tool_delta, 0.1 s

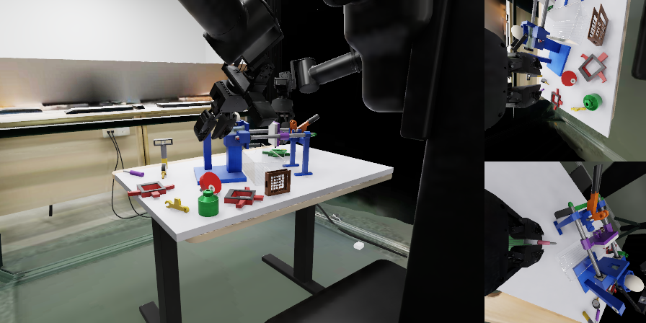R 137 239 1169, -14 85 -51, -97 -1 26, 12. L -85 151 800, -44 77 47, -75 -3 -66, 26. Camera 313, 0 26 96, 100 0 0

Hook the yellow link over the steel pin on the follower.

R500500500500500500488 L518522505496503494501
